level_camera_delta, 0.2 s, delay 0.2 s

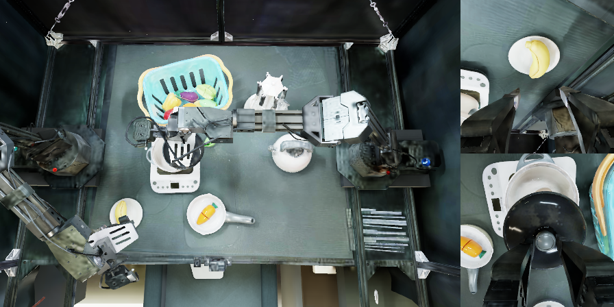R -126 763 201, -21 98 0, 1 0 100, 25. L -306 802 -5, -15 93 34, -91 0 -41, 50. Camera 908, 1 97 23, 100 -1 0

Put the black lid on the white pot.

R494486500500498504475 L500500500500500500499
